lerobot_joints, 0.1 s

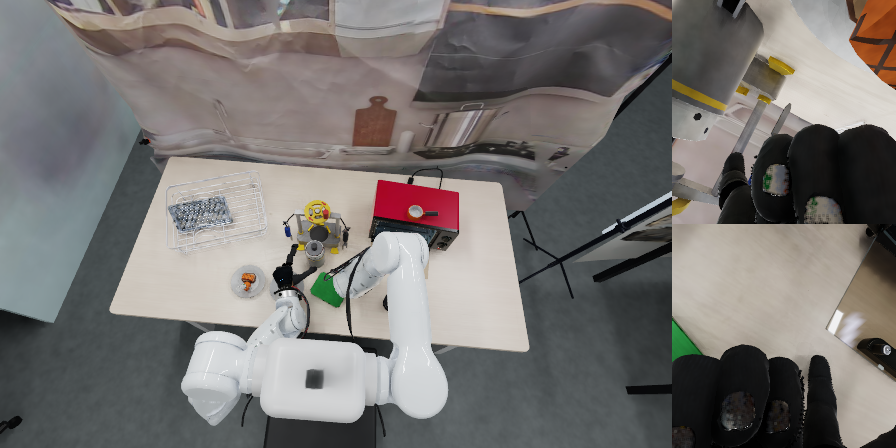R joints 14 -96 -70 -101 -108 -35 -7, 414 -137 62, 90 -36 -24, 24 -6 97, 69, tips -37 -109 198, -29 -207 198, -4 -127 90, 6 -125 86, 10 -127 69. L joints 104 -74 -57 -97 38 33 41, 414 107 83, 61 -64 -47, 73 68 1, 88, tips -73 101 184, -66 216 184, -11 134 94, -1 132 79, 10 126 67. Camera -47 -36 1305, 46 2 -89, 7 -100 1
{"right_j1.pos": 13.8, "right_j2.pos": -96.4, "right_j3.pos": -69.7, "right_j4.pos": -101.5, "right_j5.pos": -108.4, "right_j6.pos": -35.1, "right_j7.pos": -7.3, "right_grip.pos": 78, "right_thumb_x.pos": -36.6, "right_thumb_y.pos": -109.0, "right_thumb_z.pos": 197.8, "right_index_x.pos": -29.3, "right_index_y.pos": -207.4, "right_index_z.pos": 197.6, "right_middle_x.pos": -3.9, "right_middle_y.pos": -127.0, "right_middle_z.pos": 90.1, "right_ring_x.pos": 6.4, "right_ring_y.pos": -125.3, "right_ring_z.pos": 85.8, "right_little_x.pos": 10.3, "right_little_y.pos": -126.5, "right_little_z.pos": 69.1, "left_j1.pos": 104.5, "left_j2.pos": -73.8, "left_j3.pos": -56.7, "left_j4.pos": -96.6, "left_j5.pos": 38.3, "left_j6.pos": 32.6, "left_j7.pos": 40.9, "left_grip.pos": 96, "left_thumb_x.pos": -73.0, "left_thumb_y.pos": 100.7, "left_thumb_z.pos": 184.3, "left_index_x.pos": -65.7, "left_index_y.pos": 216.0, "left_index_z.pos": 184.4, "left_middle_x.pos": -11.0, "left_middle_y.pos": 134.0, "left_middle_z.pos": 94.5, "left_ring_x.pos": -1.4, "left_ring_y.pos": 131.9, "left_ring_z.pos": 79.5, "left_little_x.pos": 9.9, "left_little_y.pos": 125.7, "left_little_z.pos": 67.1}

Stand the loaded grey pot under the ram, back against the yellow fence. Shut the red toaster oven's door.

{"right_j1.pos": 13.8, "right_j2.pos": -96.4, "right_j3.pos": -69.7, "right_j4.pos": -101.5, "right_j5.pos": -108.4, "right_j6.pos": -35.1, "right_j7.pos": -7.3, "right_grip.pos": 80, "right_thumb_x.pos": -36.6, "right_thumb_y.pos": -109.0, "right_thumb_z.pos": 197.8, "right_index_x.pos": -29.2, "right_index_y.pos": -207.3, "right_index_z.pos": 197.6, "right_middle_x.pos": -3.9, "right_middle_y.pos": -127.0, "right_middle_z.pos": 90.1, "right_ring_x.pos": 6.3, "right_ring_y.pos": -125.3, "right_ring_z.pos": 85.7, "right_little_x.pos": 10.4, "right_little_y.pos": -126.5, "right_little_z.pos": 69.2, "left_j1.pos": 104.0, "left_j2.pos": -74.6, "left_j3.pos": -56.5, "left_j4.pos": -95.6, "left_j5.pos": 38.4, "left_j6.pos": 32.6, "left_j7.pos": 41.0, "left_grip.pos": 98, "left_thumb_x.pos": -72.8, "left_thumb_y.pos": 100.8, "left_thumb_z.pos": 184.5, "left_index_x.pos": -65.4, "left_index_y.pos": 215.7, "left_index_z.pos": 184.5, "left_middle_x.pos": -11.0, "left_middle_y.pos": 134.0, "left_middle_z.pos": 94.5, "left_ring_x.pos": -1.5, "left_ring_y.pos": 131.9, "left_ring_z.pos": 79.4, "left_little_x.pos": 9.9, "left_little_y.pos": 125.7, "left_little_z.pos": 67.1}
